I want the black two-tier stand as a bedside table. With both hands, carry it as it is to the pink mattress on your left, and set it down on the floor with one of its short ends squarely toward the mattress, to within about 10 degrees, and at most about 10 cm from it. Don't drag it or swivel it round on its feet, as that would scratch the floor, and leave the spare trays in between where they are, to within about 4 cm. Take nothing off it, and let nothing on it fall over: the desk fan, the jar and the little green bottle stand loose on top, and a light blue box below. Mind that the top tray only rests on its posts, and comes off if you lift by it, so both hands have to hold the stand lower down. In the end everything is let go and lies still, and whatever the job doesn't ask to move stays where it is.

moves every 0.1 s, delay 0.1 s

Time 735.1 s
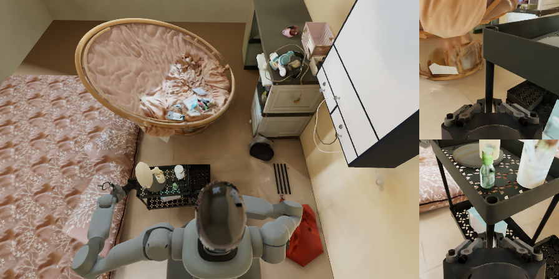C558 R463829353427560532540500592013e608792317 L394838390551544574582500443013e378763258

R434499471 L442504481499501499490
R443509474500499502490 L451515483
R452519479e453511507 L459525486
R467534486e469503509 L472540488
R477542491 L480548490499500500490
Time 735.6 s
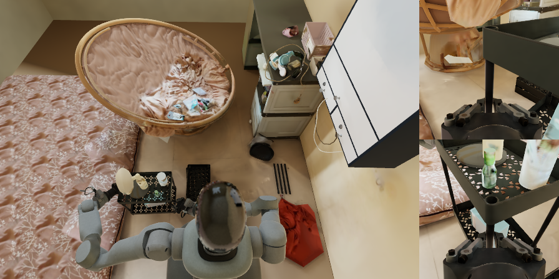C558 R437836343426559532541501591013e584798326 L370844384552544573581501441013e379768266

R488541496 L490546493
R494535498 L495540494
R496525500 L497529496
R496519499e493499503 L498524495
R496512500e493498505 L498517496
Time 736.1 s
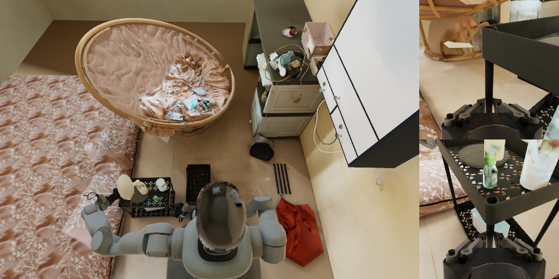C558 R434854341426559532540501592013e579800326 L367863382553544573581501441013e385780279

R497509501 L498514496
R497505500 L498510496
R496503500 L498507496
R497501500 L498506496
R498500500 L499505495
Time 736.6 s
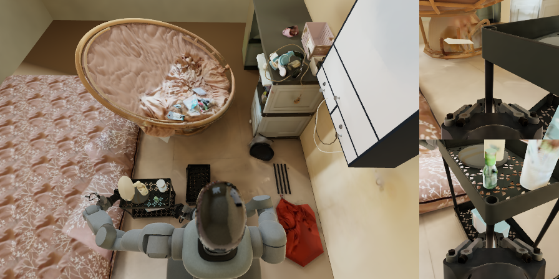C558 R433858342426559532540501592013e578799327 L366867383553544573581501441013e387783285

L500504495
L500504495
L500503495
L500503495
L500503496
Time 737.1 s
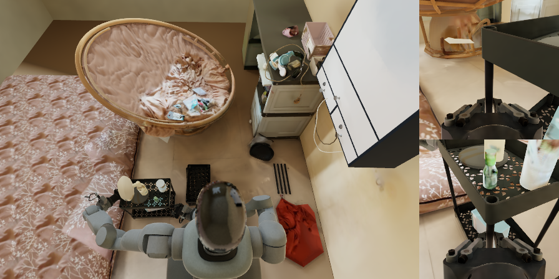C558 R433858342425558532540501592013e578799327 L366867383552544573581501441013e388783285

L501503496
L501503496
L501502497
L501502497
L501502497
L501502497
L501502497
L501502497
L501502497
R499500500500501500524 L501502497499500499524
R499500500500501500524 L501502497499500499524
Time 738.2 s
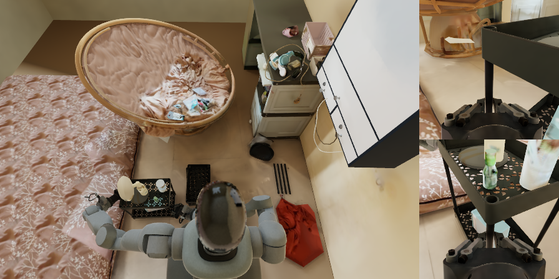C558 R433858342425558532540501592014e578799327 L366867382552544573581501441014e388783285

R500501499500500499520 L500502498499500500520
R502502499500500499506 L497501499499499500506
L497501499
L497500499
hold
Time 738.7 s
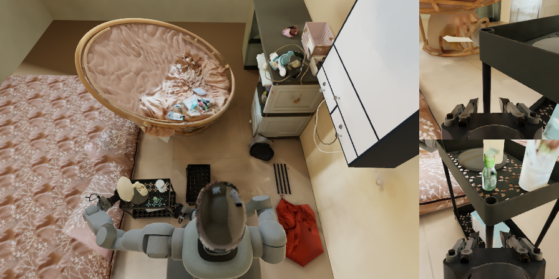C558 R433857342426558533541500591036e578799326 L367868382553544572581500441036e388783285

hold
R504498498500500500514 L497499496500500501514
R508495496500500500514 L494498491500499501514
R518488492500500500525 L484495482499498502525
R526482489500500500518 L477494474499497503518
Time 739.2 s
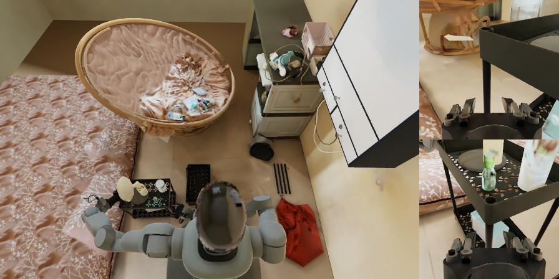C558 R436855340426558533541500591054e581799326 L364868377551546573582500442053e386782282

R529479488500500500527 L471493472499497503527
R528478488500500500519 L472494473499497503519
R521484492500499500527e518487507 L477495481499497502527
R514490495500499500519e511487511 L484498487499498502519
R507495499500500500512 L494499495500499501512
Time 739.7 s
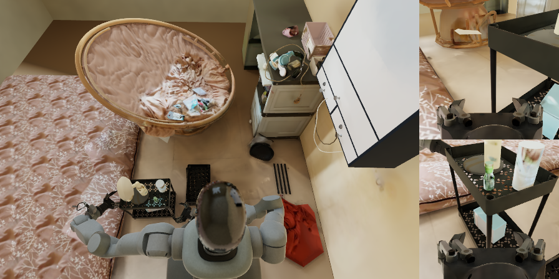C558 R446847335426558533541500591089e591796326 L352865367546549574584503445088e383778277

R502498498 L497499498
hold
L499499502
L499499502
hold
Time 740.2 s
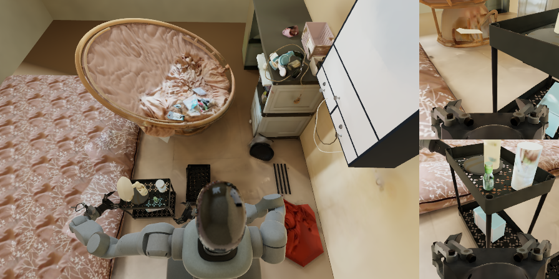C558 R448846335426558533541501591096e592794327 L351865367545549574584504446096e383778276

hold
hold
hold
hold
hold
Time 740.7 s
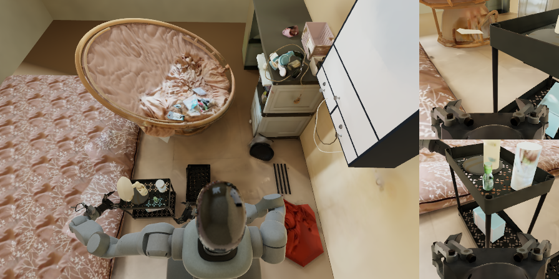C558 R448846335426558533541501591096e592794327 L350865366545549574584504446096e383778276

hold
hold
hold
hold
hold
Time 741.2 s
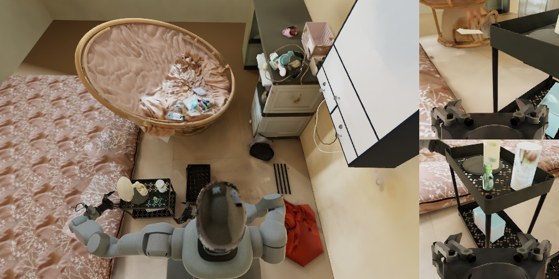C558 R448846335426558533541501591096e592794327 L351865367545549574584504446096e383778276

hold
hold
hold
hold
hold
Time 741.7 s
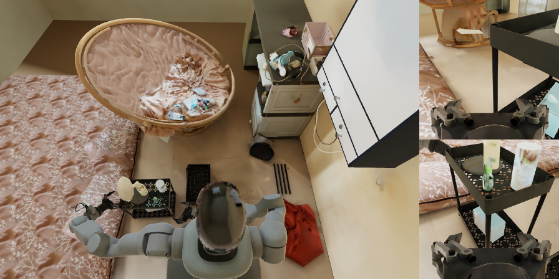C558 R448846335426558533541501591096e592794327 L351865367545549574584504446096e383778276

done
